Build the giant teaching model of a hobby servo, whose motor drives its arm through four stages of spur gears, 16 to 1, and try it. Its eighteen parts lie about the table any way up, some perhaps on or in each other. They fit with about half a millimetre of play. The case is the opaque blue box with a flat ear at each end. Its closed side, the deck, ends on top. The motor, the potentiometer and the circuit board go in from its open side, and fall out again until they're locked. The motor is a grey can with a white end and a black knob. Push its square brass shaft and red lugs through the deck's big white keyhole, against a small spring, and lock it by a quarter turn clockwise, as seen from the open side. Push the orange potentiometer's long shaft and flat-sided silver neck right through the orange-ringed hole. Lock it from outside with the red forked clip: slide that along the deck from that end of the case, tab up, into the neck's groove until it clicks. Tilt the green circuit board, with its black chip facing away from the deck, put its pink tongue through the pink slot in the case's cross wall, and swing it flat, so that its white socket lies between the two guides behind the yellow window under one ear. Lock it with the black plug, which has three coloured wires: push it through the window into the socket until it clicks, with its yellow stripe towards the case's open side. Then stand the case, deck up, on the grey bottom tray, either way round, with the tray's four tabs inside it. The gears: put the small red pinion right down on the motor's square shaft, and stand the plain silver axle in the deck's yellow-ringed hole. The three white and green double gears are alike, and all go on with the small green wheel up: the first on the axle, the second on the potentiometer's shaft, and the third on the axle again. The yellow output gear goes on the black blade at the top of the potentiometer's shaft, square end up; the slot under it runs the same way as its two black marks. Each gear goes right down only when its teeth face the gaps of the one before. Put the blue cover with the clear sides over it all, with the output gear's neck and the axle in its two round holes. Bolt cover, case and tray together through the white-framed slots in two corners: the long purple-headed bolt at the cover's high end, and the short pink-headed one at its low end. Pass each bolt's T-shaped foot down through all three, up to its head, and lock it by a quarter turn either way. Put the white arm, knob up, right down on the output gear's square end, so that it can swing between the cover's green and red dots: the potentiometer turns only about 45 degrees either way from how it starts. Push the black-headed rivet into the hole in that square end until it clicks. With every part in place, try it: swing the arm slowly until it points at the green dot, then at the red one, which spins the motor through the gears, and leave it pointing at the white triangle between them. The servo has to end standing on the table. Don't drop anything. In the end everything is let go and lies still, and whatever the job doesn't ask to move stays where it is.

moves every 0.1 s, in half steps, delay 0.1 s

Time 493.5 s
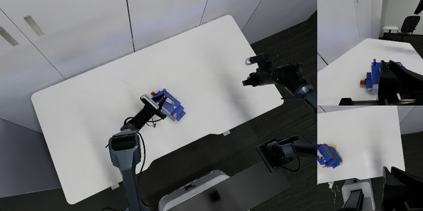C575 R601739349491595530595498533016 L512772339565523572574499433014

L497506501
L497506501
L497506501
L498504499
hold
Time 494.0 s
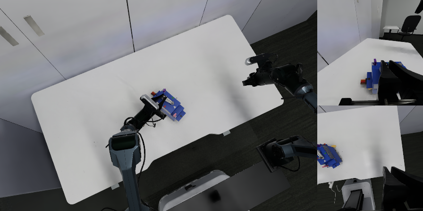C575 R601739349491595530595498533016 L511772339565523573575500434014

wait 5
L500506500
L500510500
L501514498
L502516496
L500518496498500499490
L500520496
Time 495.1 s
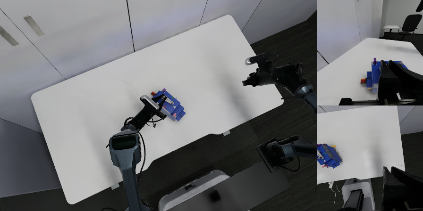C575 R601739349491595530595498533016 L511773339564524573575500434014

L500520496496500500490
L499524493
L499524493494500499490
L499524493494500499490
L501524494493500501490
L501524494495500502490
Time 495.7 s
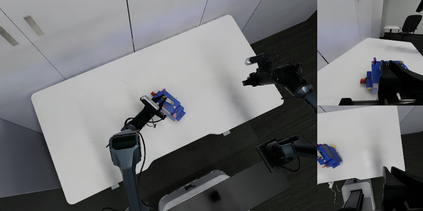C575 R601739349491595530595498533016 L511773339564523573575500434014

L499524493495500502490
L499522493493500501490
L498520495495500502490
L500518496
L501518494
L501516494
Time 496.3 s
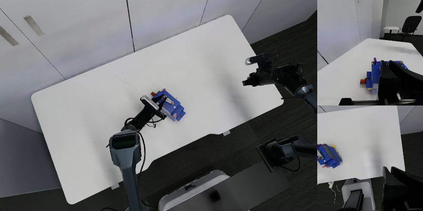C575 R601739349491595530595498533016 L511773339564522573575500434014

L500516496495500502490
L500516496495500502490
L498516495495500502490
L498516495495500502490
L498516495495500502490
L501516494495502502490
L501516494495502502490
L499506497497500501514
L499496502500500500508
L499496502500500500505
L501484503
L501484503
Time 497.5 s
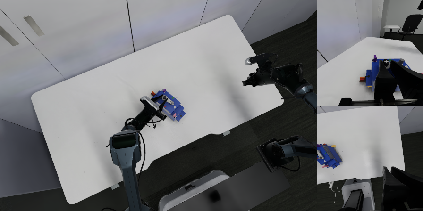C575 R601739349491595530595498533016 L511776339564524573575499434022

L501484503
L501484503
L501484503
L501484503
L501486503
L501486503
L502486501
L502488501
L501488503
L501488503
L501488503
L501490503
L501492503
L501496503
hold
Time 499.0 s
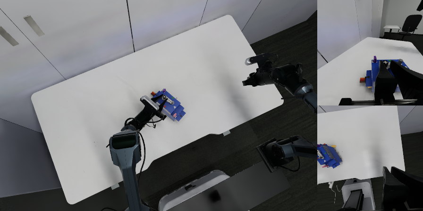C575 R601739349491595530595498533016 L511775339564524573575499434022

hold
R471492491497496501514 L491492496500498500500
R444486483495490502514 L483488490498496499500
R424482478493486501507 L478484485496494498500
R418492477490482498500 L462482482496490498500
R417506479486482496500 L452480480496488498500
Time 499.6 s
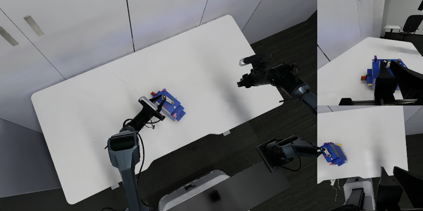C575 R591737346488596527592500539029 L508773337562525574577498436022

R415514478484482492500 L440476481496486498500
R443512484487488494500 L459482488498490499500
R443514484490488493500 L454480490500488500500
R437518484490486493500 L445480490500488500500
R423522481489482490500 L431478487499484502500
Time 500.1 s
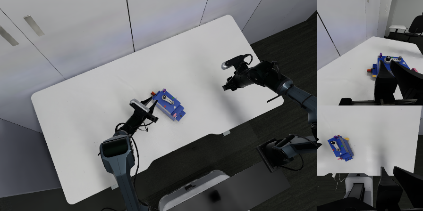C575 R576740343489598518588501548029 L498769334555526579582496443022

R445516485492488494500 L446484492501488503500
R444516487493488492500 L447486491503490504500
R436518486493488492500 L443488491502490505500
R422524483493486492500 L432484490503490508500
R445518485494490493500 L450488494504492506500
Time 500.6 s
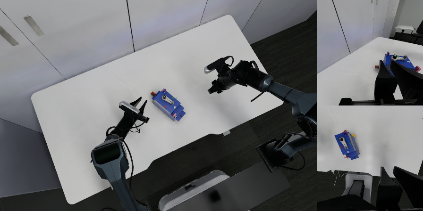C575 R562744340491599512583501556029 L484765333547526584588498452022

R447520486496490494500 L448488493505492509500
R439522485496488494500 L442488493504492511500
R425528485496486494500 L431484492505492513500
R447520486497488496500 L448490493504494511500
R447522486497488496500 L448492493503494512500
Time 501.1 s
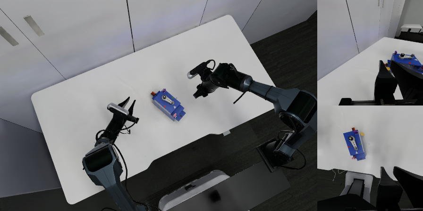C575 R549750337493599509577500563029 L471761332540525588591504458022

R438524486499486497500 L440488496504492515500
R425530487499484497500 L429484496506492516500
R446524483499488497500 L444488498505494513500
R448526484499490497500 L469494501502498510500
R442530486500490500500 L488498503501500507500
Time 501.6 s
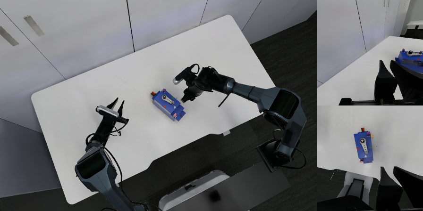C575 R538755336493599507573500569029 L461759330534525591592510462022

R433532486500488500500 L498500504
R449526487500490500500 L498500504
R459526489501492498500 L497500505
R464526492501494498500 L498500504
R468526494501494498500
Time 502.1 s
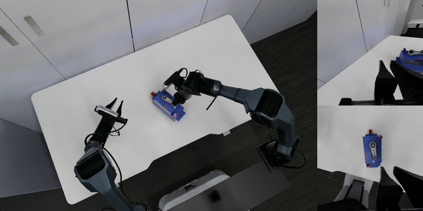C575 R527762334492599507568500573029 L460759331534526591592512462022

R473522492
R478516494
R482514496501496498500
R484512497
R485510495
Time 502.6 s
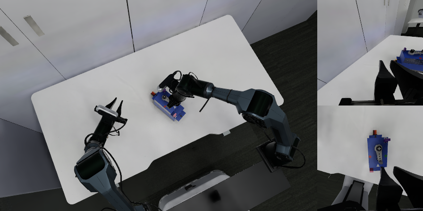C575 R523766333493600506567500574029 L460759331534526591592513462022

R485510495501496498500
R485510495
R489506495
R493502497
R496498498
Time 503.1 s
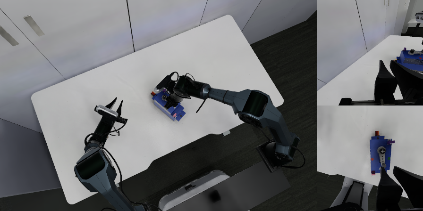C575 R521768333493600506566500575029 L460759331534526591592513462022

R496498498
R497498496
hold
hold
hold
hold
